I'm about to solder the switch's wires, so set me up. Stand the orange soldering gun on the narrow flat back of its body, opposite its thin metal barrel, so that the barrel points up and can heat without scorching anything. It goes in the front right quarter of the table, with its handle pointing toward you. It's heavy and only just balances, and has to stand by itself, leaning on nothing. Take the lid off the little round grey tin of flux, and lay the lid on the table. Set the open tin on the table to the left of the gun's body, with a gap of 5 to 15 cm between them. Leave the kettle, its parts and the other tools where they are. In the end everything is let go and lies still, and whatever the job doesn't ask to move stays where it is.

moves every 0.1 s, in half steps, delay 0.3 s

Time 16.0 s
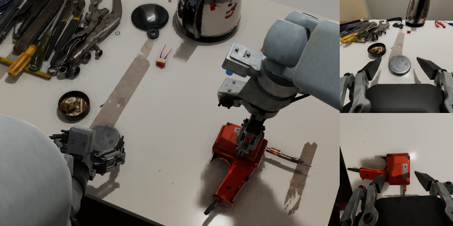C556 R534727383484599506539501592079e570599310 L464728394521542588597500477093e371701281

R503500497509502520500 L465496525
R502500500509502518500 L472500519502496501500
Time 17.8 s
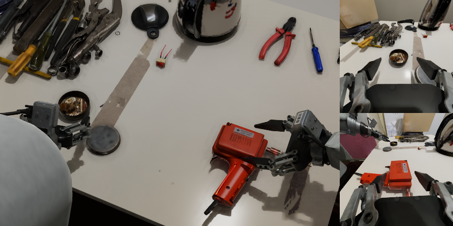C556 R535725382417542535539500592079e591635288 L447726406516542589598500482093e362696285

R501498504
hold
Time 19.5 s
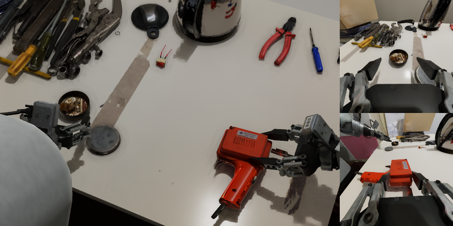C556 R539724380417546532538503593057e592635285 L447726406516542589598500482093e362696285

R512456524492496469490
R512464522492496469490
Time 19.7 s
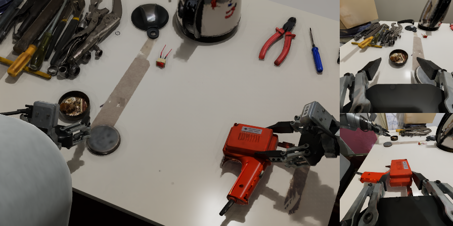C556 R541722381423557529537502593057e593629285 L447726406516542589598500482093e362696285

R511470518490494469490
R513474517490494469490
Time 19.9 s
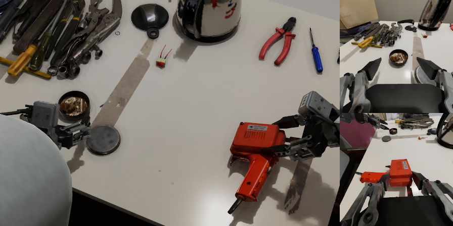C556 R544720382431567525536502593057e593624286 L447726406516542589598500482093e362696285

R513476517492494467490
R515482517492494467490
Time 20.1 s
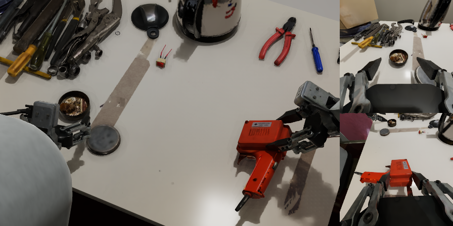C556 R546718383439576521535502594057e591619288 L447726406516542589598500482093e362696285

R513484517492494467490e473470534
R515488517490496468490e470476536
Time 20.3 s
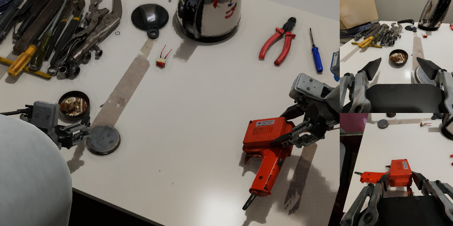C556 R548718384448584516534503594057e589615291 L447726406516542589598500482093e362696285

R511488518493496471490
R502486516495496481490
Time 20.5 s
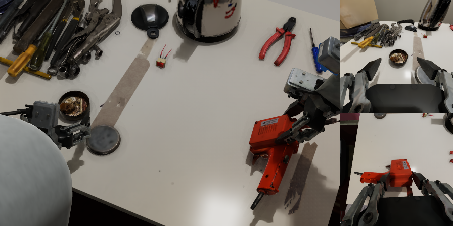C556 R550718384459591512532502595057e586611295 L447726406516542589598500482093e362696285

R505490511496498483490
R511494510495498481490
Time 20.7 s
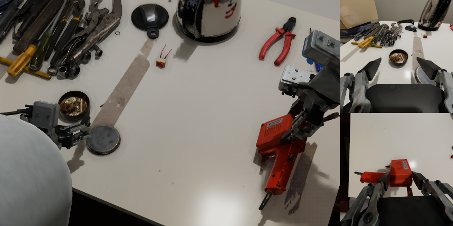C556 R552718385470595507531502595057e584609298 L447726406516542589598500482093e362696285

R511492512495496481490
R509490512496496483490
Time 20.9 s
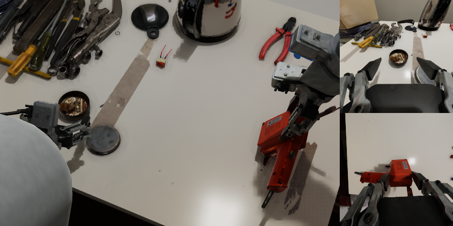C556 R553718386477597505530502595057e581607301 L447726406516542589598500482093e362696285

R511492512496498483490
R506492509499500490490
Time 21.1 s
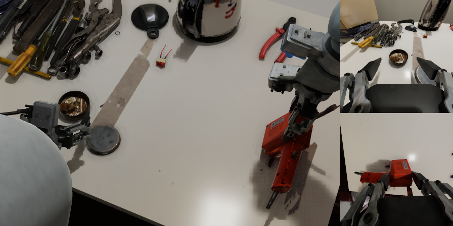C556 R554719386484599502530503595057e578606304 L447726406516542589598500482093e362696285

R500490506
R501488506
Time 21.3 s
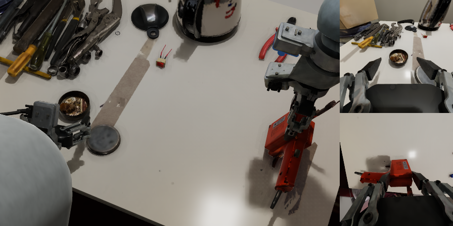C556 R555719387490600500529503596057e576605307 L447726406516542589598500482093e362696285

R501488506
R500488506
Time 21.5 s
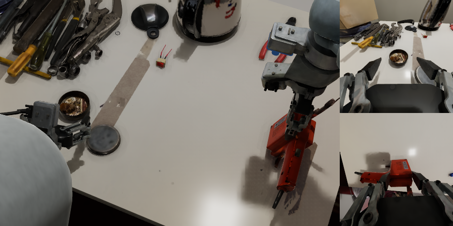C556 R555720387493600499528503596057e574605308 L447726406516542589598500482093e362696285

R500488506
R499492504
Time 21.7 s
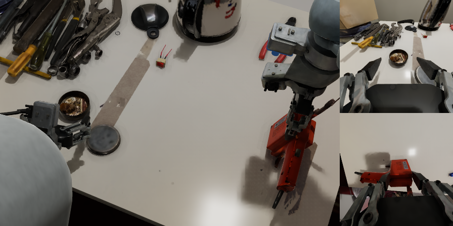C556 R555720387493600499529502596057e574604308 L447726406516542589598500482093e362696285

R499496502
hold
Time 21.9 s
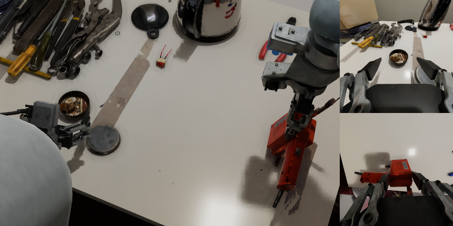C556 R556719387493600500529502596057e574604308 L447726406516542589598500482093e362696285

hold
hold
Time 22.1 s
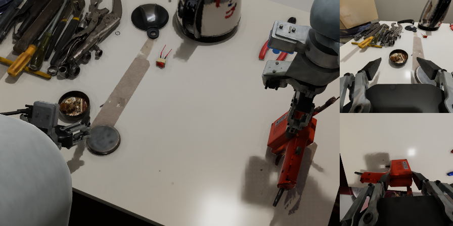C556 R556718388493600500529502596057e574604308 L447726406516542589598500482093e362696285

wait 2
R496512501498500492490 L503512514
R492524502495500487490 L507524527
R483522504493498479490 L506532533
R482516502492498475490 L505530530
R484512500492498477490 L504526526
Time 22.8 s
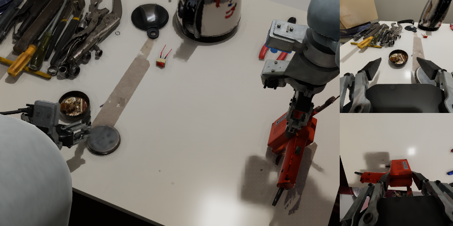C556 R555719388496600500529502596057e573604309 L448727407517542589598500482093e363696286

R491512498494498485490 L504518516
R491514496494498483490 L503514512
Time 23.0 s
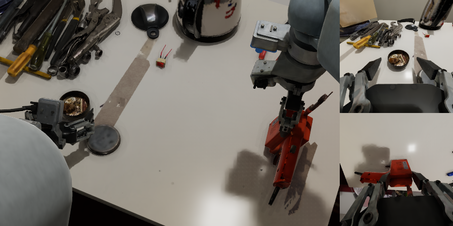C556 R553720389504600497530502595057e568603313 L448730411517542589598500482093e365697288

R491514496493500479490 L503514512
R487516497493498479490e439498536 L503514514
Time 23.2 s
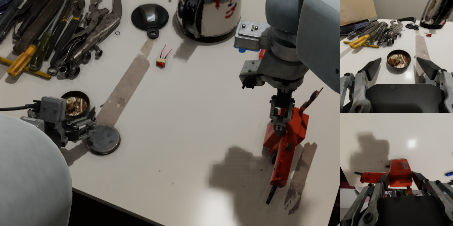C556 R552720390511599495529501596057e564603316 L449732413516542589598500482093e366697289

R491516496494498483490e446500530 L502512510
R493514496493498481490 L501506506
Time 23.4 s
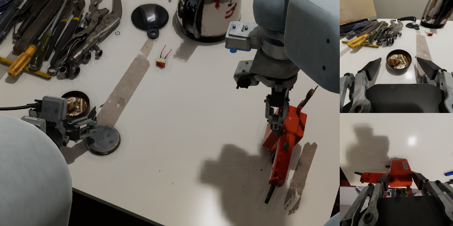C556 R551720390516598494530501596057e560602319 L449733414516542589598500482093e367698289

R493514496491500482490
R493514498492500484490
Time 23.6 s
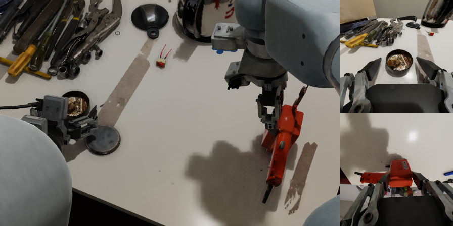C556 R550721390523597492529501596057e555602322 L449734415516542589598500482093e367698290

R499512496496500491490
R502512493
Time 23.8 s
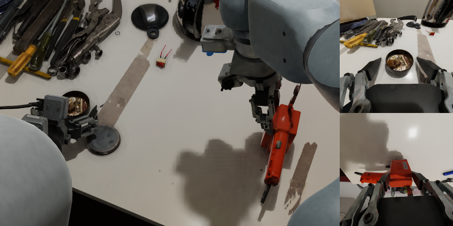C556 R548721391529595490529501596057e550602324 L449734416516542589598500482093e368698290

R504512493
R504512493
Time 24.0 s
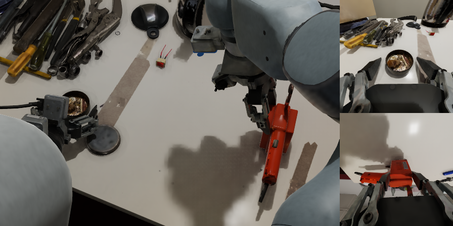C556 R547721391533594488530501595057e546603326 L449734416516542589598500482093e368698290

R504512493
R504512493
